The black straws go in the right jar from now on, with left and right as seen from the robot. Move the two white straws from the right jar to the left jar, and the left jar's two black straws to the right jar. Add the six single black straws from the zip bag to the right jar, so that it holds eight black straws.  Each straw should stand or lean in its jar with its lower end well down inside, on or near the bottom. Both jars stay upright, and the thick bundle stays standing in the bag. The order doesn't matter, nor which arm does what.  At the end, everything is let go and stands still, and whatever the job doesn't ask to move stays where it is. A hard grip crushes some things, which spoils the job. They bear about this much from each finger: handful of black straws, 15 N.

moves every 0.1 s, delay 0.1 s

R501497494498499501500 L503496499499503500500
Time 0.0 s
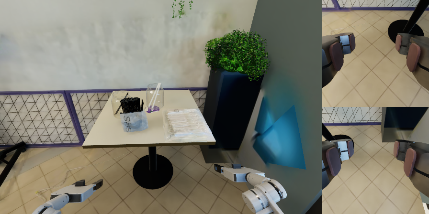C530 R604708417499566575600503498101e614652254 L390727403499567574600502500102e385655238 E500532

R499491491496499502500 L507494496498506500500
R501484481492498503500e535490512 L510486494497511502500
R502479472489496505500e548484517 L514480492495516503500
R506469466487495506500 L520469490493522504500
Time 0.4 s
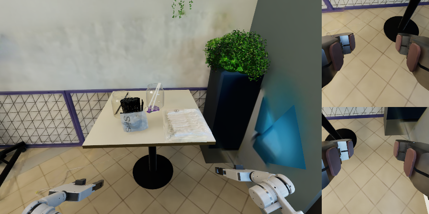C530 R603706408494574567600508500101e622649257 L394723400507570571599503488102e373652242 E500532

R503460463485496508500 L524461489492527504500
R499449472488499507500e534473536 L524455489492530504500
R494444481492500506500e529471537 L523454489492531505500
R491438490495501504500 L522453491493529505500
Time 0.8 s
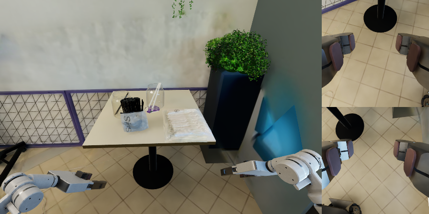C530 R603691393483585550598519500101e636641270 L405708394529579554586504449102e345636259 E500532

R486432498497504504500 L522452492493527503500
R481429503499505505500 L521449494495524502500
R479430504499505505500 L519444498498521500500
R477437512502508506500 L518442499500517498500
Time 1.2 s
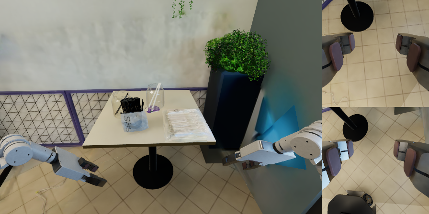C530 R598666389481587545596525492101e635631286 L414688388542585532559501419102e334615281 E500532

R475442520505511508500 L516440499501513497500
R471452527507514511500 L515438499503512494500
R468457535509517513500 L515436499504512492500
R470468532509515512500 L514438498505512489500
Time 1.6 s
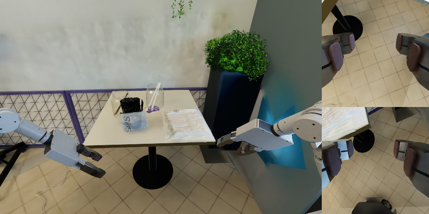C530 R590646397479582553590537478101e628625298 L420667386551583523543500410102e334605291 E500532

R474476528508512510500e467509501 L515439498505513486500e497484506
R482485519506508506500e473507500 L512451498504510487500e498490504
R486489512504505504500 L509461499504508488500
R494494506502502502500 L507475499503506491500
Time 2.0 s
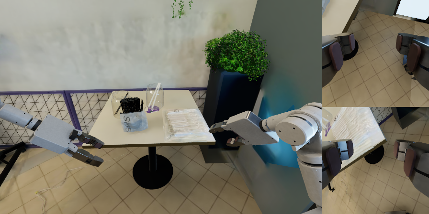C530 R580636409480572566578553466101e616628298 L426642384569570517524500403102e333598294 E500532

R497496502 L506484500501503494500
R498497501 L504492501501501497500
R498497501e494500501 L502497502
R499497501
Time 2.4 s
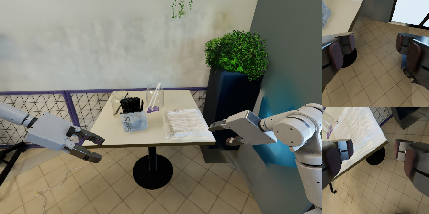C530 R579635410480571567577554466101e615628298 L427636383574565515520500402102e333598294 E500532

R498497501 L502500500
R499498501 L502500501
L502500501
hold
hold
